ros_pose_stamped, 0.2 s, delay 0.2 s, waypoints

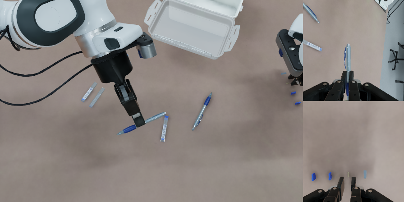R 444 -430 25, 0 0 -100, 98 18 0, 17. L 258 19 156, -61 -38 -70, -70 -16 70, 8. Camera 0 -3 799, 43 -1 -90, 0 -100 1
right_pose: {position: {x: 0.4442, y: -0.4298, z: 0.0246}, orientation: {x: 0.640, y: 0.768, z: -0.001, w: 0.002}}
right_gripper: {position: 0.0172}
left_pose: {position: {x: 0.2579, y: 0.0190, z: 0.1565}, orientation: {x: 0.747, y: -0.539, z: -0.145, w: 0.362}}
left_gripper: {position: 0.0080}

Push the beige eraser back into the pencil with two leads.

right_pose: {position: {x: 0.4446, y: -0.4302, z: 0.0133}, orientation: {x: 0.640, y: 0.769, z: -0.004, w: 0.000}}
right_gripper: {position: 0.0167}
left_pose: {position: {x: 0.2573, y: 0.0187, z: 0.1560}, orientation: {x: 0.745, y: -0.541, z: -0.142, w: 0.364}}
left_gripper: {position: 0.0051}
